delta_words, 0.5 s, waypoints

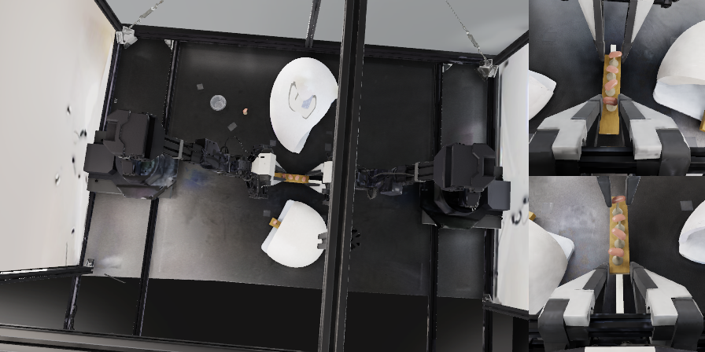R 115 1450 205, -80 60 9, 10 -2 99, 23. L 38 1423 212, 77 63 -6, -7 -1 -100, 15. Camera 1488, -1 99 15, 100 1 0

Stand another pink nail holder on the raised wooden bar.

R right 1 tipaway 0 close 23 L right 2 down 3 away 1 tipaway 0 open 13
